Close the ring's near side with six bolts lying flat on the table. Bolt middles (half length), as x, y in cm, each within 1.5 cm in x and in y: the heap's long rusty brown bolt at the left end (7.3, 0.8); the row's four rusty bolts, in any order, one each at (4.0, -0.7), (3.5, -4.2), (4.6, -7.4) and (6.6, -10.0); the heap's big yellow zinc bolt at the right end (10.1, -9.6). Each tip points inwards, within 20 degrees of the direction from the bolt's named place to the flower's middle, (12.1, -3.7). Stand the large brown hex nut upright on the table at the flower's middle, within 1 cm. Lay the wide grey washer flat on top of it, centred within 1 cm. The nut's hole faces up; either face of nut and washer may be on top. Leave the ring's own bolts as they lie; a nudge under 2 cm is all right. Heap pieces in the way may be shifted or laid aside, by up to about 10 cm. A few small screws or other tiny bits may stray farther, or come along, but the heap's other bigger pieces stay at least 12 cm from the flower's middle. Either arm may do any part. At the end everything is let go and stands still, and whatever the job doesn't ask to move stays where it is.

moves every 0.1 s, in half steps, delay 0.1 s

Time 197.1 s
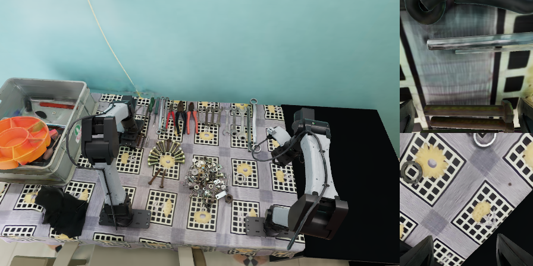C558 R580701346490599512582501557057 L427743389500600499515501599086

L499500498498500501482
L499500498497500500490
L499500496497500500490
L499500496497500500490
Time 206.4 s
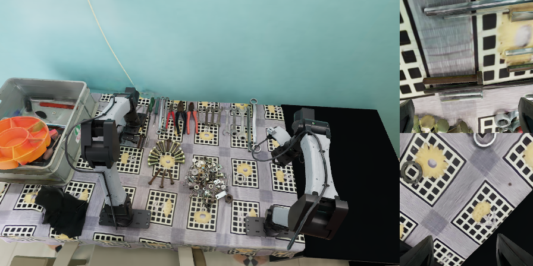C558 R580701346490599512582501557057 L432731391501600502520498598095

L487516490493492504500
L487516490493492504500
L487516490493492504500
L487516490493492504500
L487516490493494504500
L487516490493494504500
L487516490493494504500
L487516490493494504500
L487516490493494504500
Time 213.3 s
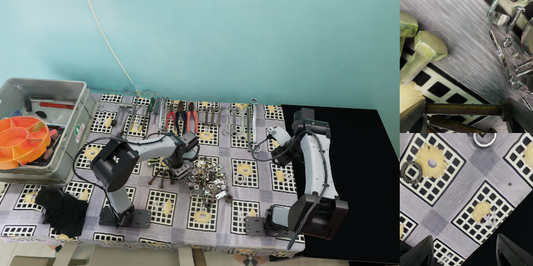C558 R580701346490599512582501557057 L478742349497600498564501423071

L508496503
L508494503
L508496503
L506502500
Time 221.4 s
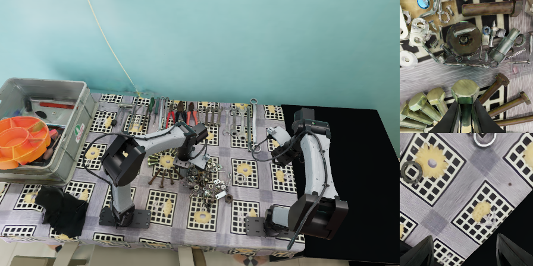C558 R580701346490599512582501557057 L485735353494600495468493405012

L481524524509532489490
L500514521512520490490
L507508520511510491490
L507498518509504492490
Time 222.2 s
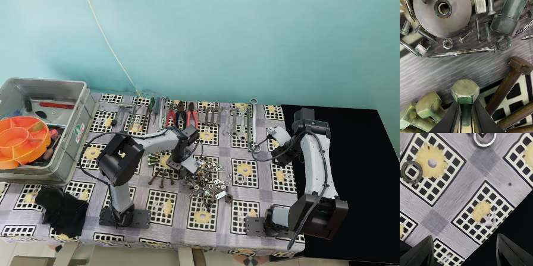C558 R580701346490599512582501557057 L481742355498600498451497413012

L497488508
L497488508
L497488508
L497488508
L497488508
L498488507
L501488504
L503490503
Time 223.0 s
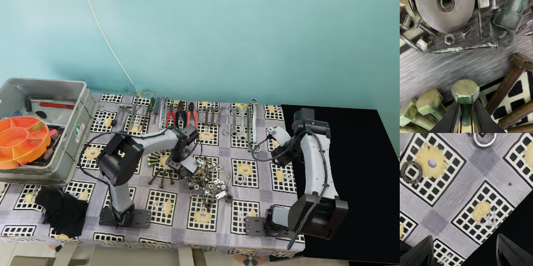C558 R580701346490599512582501557057 L480742356498600498452497412012

L503490503
L503490503
L503490503
L503490503
L503490503
L501492502
L501494502
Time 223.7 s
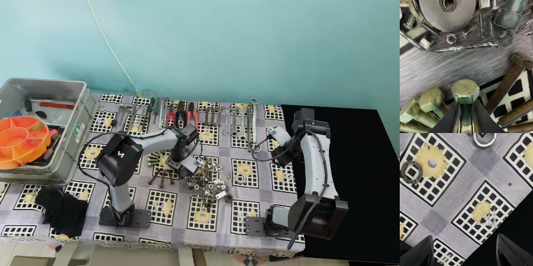C558 R580701346490599512582501557057 L480741356498600499452498412012

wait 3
L495506497
L491512492
L492512494
L492512494
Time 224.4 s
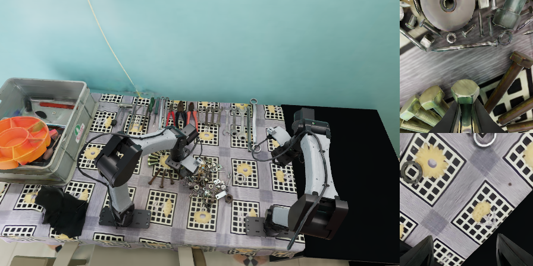C558 R580701346490599512582501557057 L480741356499600499452499412012

L497510497500500500514
L497510497500500500508
L496510498500500500506
L495510497
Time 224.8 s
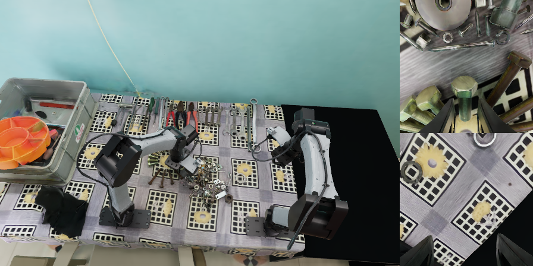C558 R580701346490599512582501557057 L480741355499600499452499412021

L495510497
L496510495
L496510495
L496498495
L496486495
L498462494500496500500
L499442493498492501500
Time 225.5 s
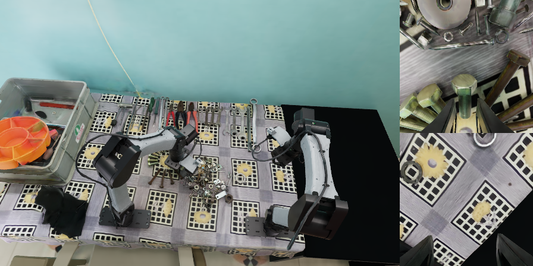C558 R580701346490599512582501557057 L480740355499600500452499412020

L514430488498456501500
L525432476497424503500
L537458460495388504500
L547480447493366504500
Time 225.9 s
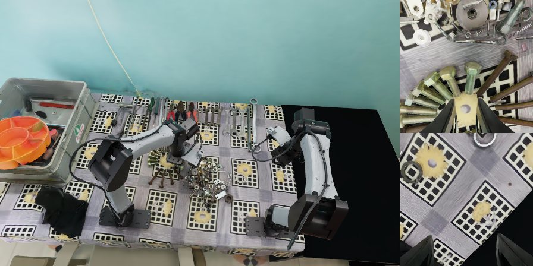C558 R580701346490599512582501557057 L483729356501600502471502404020

L553496445493350504500
L559502449495340504500
L563512454495336504500
L564526455494334505500
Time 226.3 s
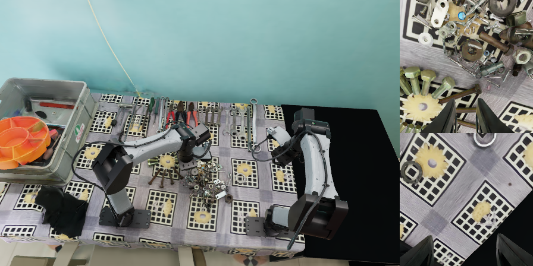C558 R580701346490599512582501557057 L492725348501600501534501406020

L554538462494340505500
L548542467495346504500
L534544479497384503500
L526542491498420501500
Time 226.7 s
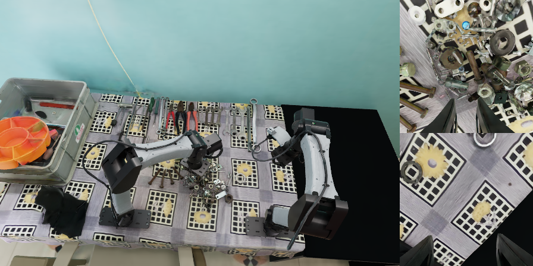C558 R580701346490599512582501557057 L499727341499600499587500451020

L517540498501454502500
L510540499500474503500
L506538498500486506500
L500536494498492507500
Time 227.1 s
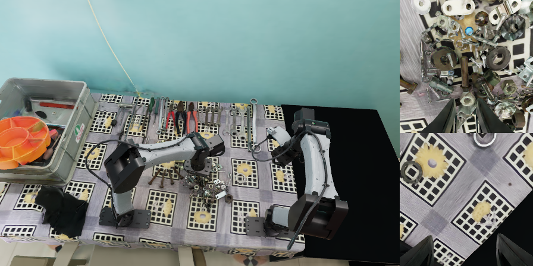C558 R580701346490599512582501557057 L502729341502600500596498473020

L498534494498496507500
L498532494498496507500
L496532493498498507500
L496532493498498507500
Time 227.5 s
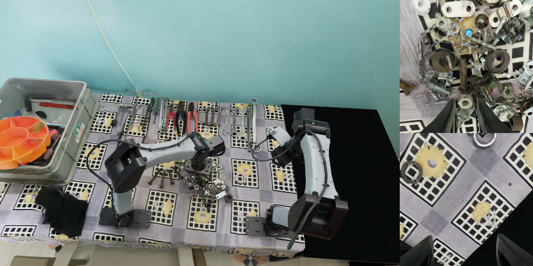C558 R580701346490599512582501557057 L502730341502600500597498475020

L496532493497498508500
L496530493498498507500
L496530493498498507500
L496530493498498507500
L496530493497498508500
L496530493497498508500
L496528493498498507500
L498522494500500506500
L498520494
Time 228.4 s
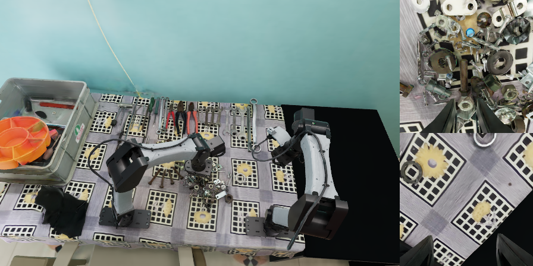C558 R580701346490599512582501557057 L502731341501600499597499476020

L496518495
L496518495
L496518495
L497518497
L497518497
L497516497
L496514498
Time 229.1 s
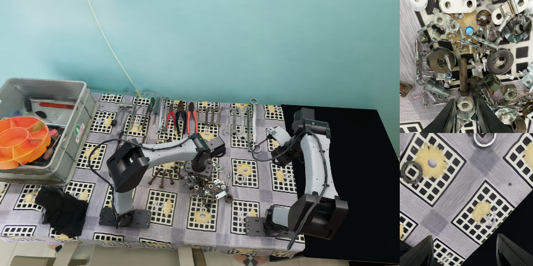C558 R580701346490599512582501557057 L502732341501600499597499476020

L496514498
L496514498
L496514498
L496514498
L497512500
L498508501
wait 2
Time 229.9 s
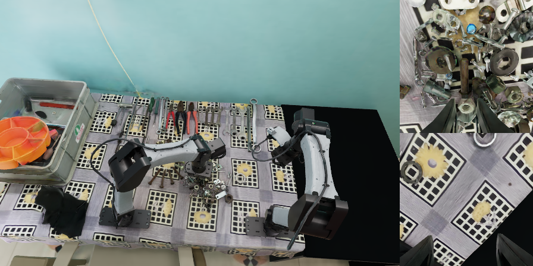C558 R580701346490599512582501557057 L502733340499600498597500476020

hold
L497504500501500502492
L496508498500498500492
L495512497
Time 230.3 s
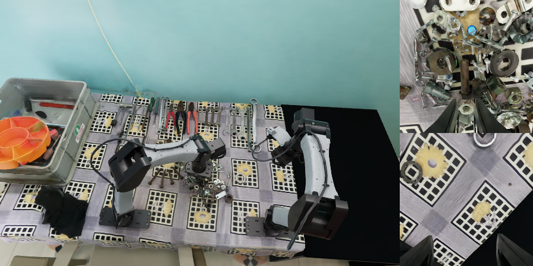C558 R580701346490599512582501557057 L502734340499600499597501476015

L495512497
L499508498
L502506499
hold
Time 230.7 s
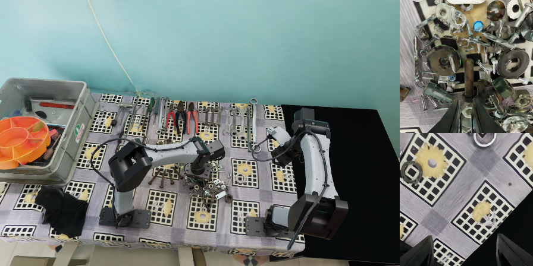C558 R580701346490599512582501557057 L501736340498600499597501476013

hold
hold
hold
hold
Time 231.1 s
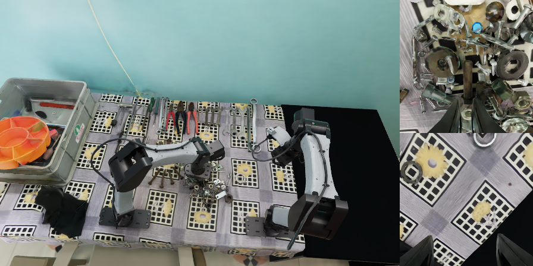C558 R580701346490599512582501557057 L501736340499600499597501477013

hold
L501506502
L505516503
L505524503
L503530503
L501528502
L501524502
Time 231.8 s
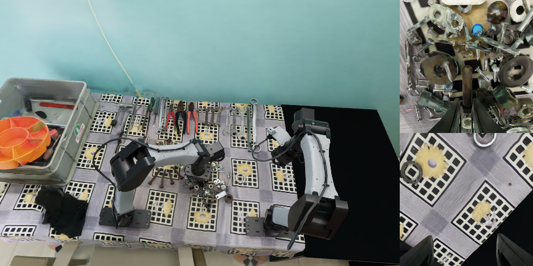C558 R580701346490599512582501557057 L501739340499600499597501477013

L503518503
L501514502
L501510502
L501506502
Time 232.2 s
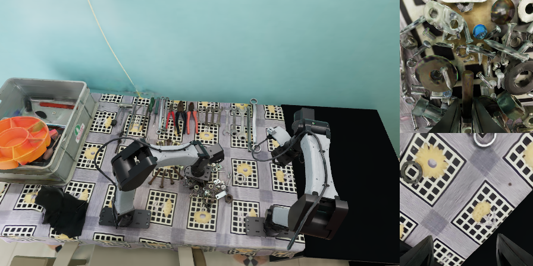C558 R580701346490599512582501557057 L501742340499600499597501477013

L498506501
L498506501
L498506501
hold
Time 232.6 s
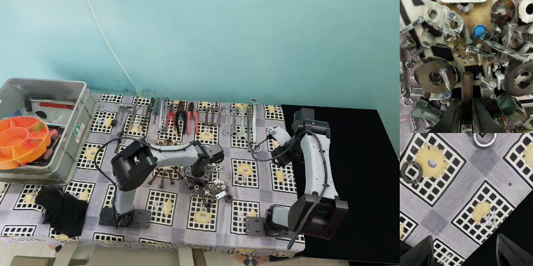C558 R580701346490599512582501557057 L501742340500600499597500477013

hold
L498504501
hold
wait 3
L500500500500500500488
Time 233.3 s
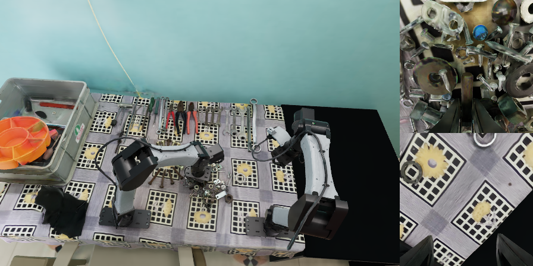C558 R580701346490599512582501557057 L501742340499600499597501477013

L500500500500500500488
L500500500500500500492
L500500500500500500492
L500500500500500500492
L500490500
L500480500
L496458501
L493438504500504500492
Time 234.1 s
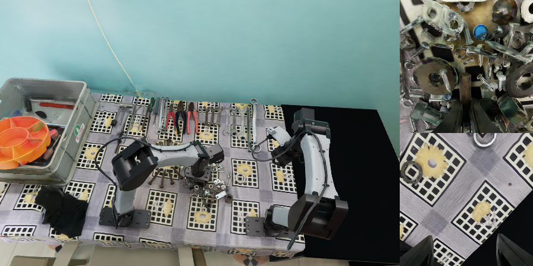C558 R580701346490599512582501557057 L501742339499600499597501477009

L469422513502516499492
L446414520502530496492
L406426528502542496492
L377448532502552499492
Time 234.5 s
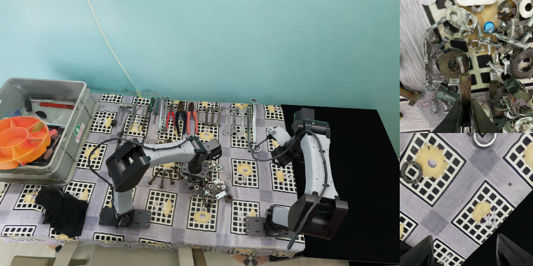C558 R580701346490599512582501557057 L496735342499600499595501470009

L352472527498560501492
L349482529498566501492
L357490533502570499492
L367498532503574497492
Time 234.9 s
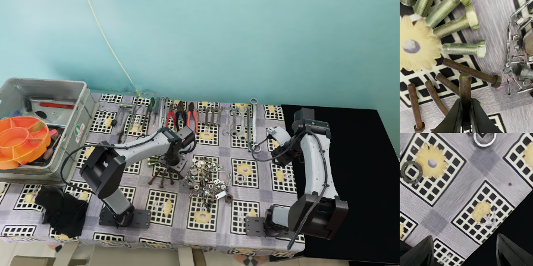C558 R580701346490599512582501557057 L473731348498600497588501452009

L392514527503574497492
L411526529505572496492
L449534523506558495492
L476536521510542494492
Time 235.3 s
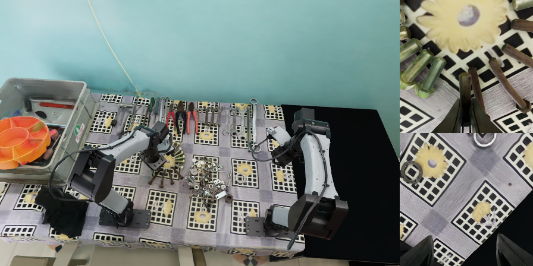C558 R580701346490599512582501557057 L453736351497600494571499430009

L497528518510528494492
L504522517509518495492
L507512518507510496492
L506504513505506496492
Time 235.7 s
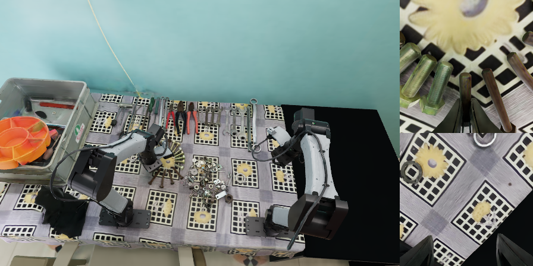C558 R580701346490599512582501557057 L451741352497600497562499421009

L505500509505504496492
L502498506503504497492
L503498503
L503498503
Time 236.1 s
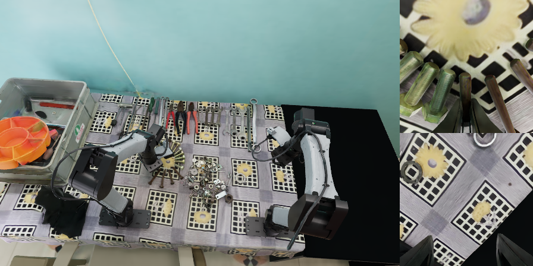C558 R580701346490599512582501557057 L451741353498600498561500421009

L501498502
L501496502
L501498502
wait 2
L501498502
L501496502
L503496503
L500504497
L498510491
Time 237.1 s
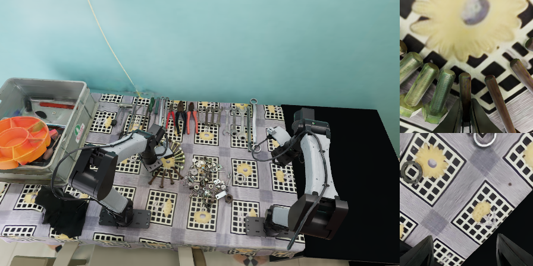C558 R580701346490599512582501557057 L451742353498600498560500420009

L496510493
L500504497
L500504497502500499514
L500504497502500499508
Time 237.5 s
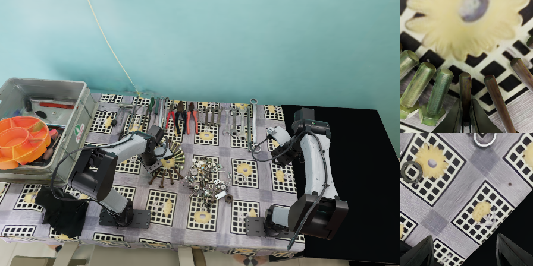C558 R580701346490599512582501557057 L451742352498600499560500420010

L500504497502500499506
hold
L503496503
L503496503
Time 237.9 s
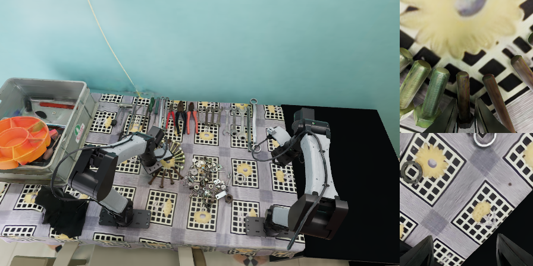C558 R580701346490599512582501557057 L451743351498600498560500420017

L503496503
L503480503
L503464503
L505432503
L508402503
L530390495
L546394477
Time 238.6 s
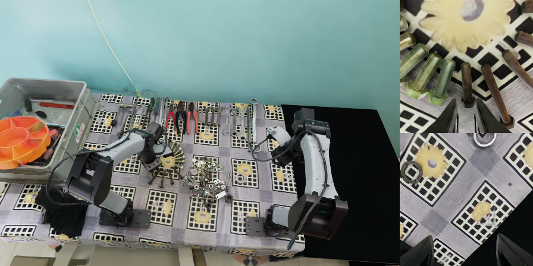C558 R580701346490599512582501557057 L452735353499600500560501420017

L575426452
L591452440494498502500
L612474433494494502500
L626484435496490501500
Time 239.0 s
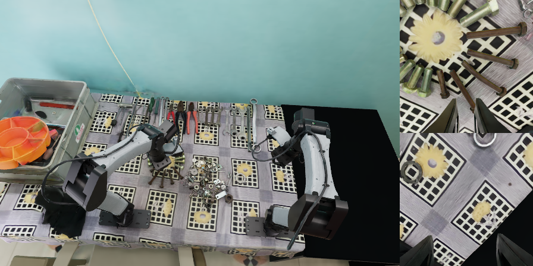C558 R580701346490599512582501557057 L465724347499600501554501416017

L644490437496486501530
L654492437499484498530
L661490436499482498516
L661490436500482497500
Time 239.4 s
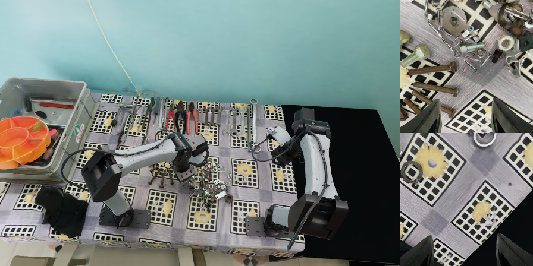C558 R580701346490599512582501557057 L489724336498600500551501414046

L657490437499482498500
L647492438500484500500
L628496440498486501500
L612502443497488503500
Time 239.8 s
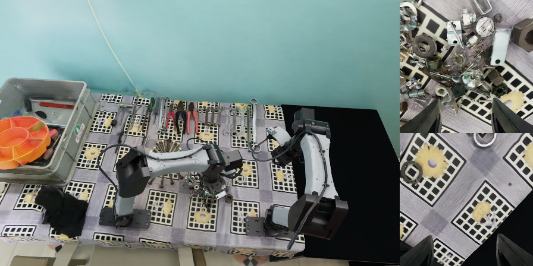C558 R580701346490599512582501557057 L516724327500600501552501415047

L584510454497490505500
L568516463497492505500
L536520474498492507500
L517522483500494506500
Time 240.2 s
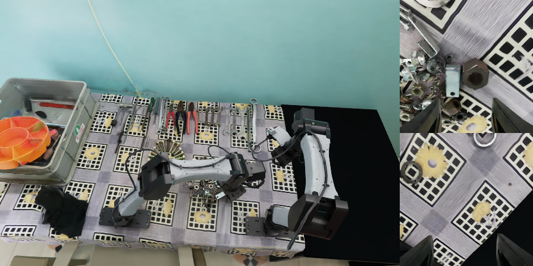C558 R580701346490599512582501557057 L532727320500600501554500416047

L502516487498494504500
L501512492
L502512493
L502510493
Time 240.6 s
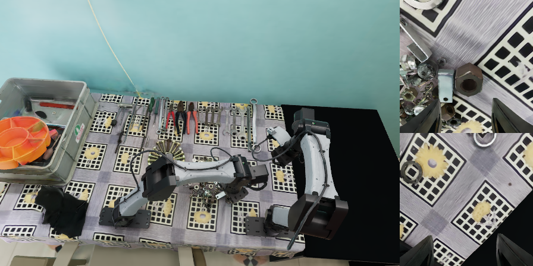C558 R580701346490599512582501557057 L533728319499600500555501416047

L502510493
L499510493
L499510493
L499510493
L501508492
L501508492
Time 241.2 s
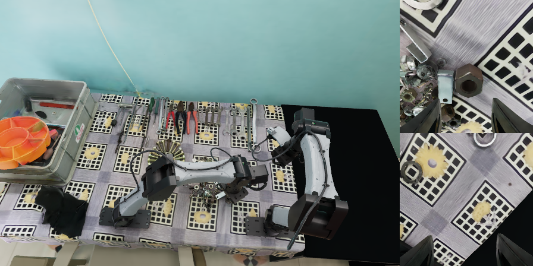C558 R580701346490599512582501557057 L533729319499600500555501417047

L502508493
L500508494
L501508492
L499508493
L501508492
L502520493
L503532495500500503500
L502544493
L500550494
L499546493
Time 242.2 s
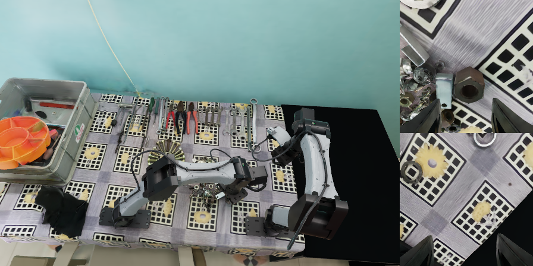C558 R580701346490599512582501557057 L533732319499600500555501417047

L502540493
L505530493
L505524493
L503516492
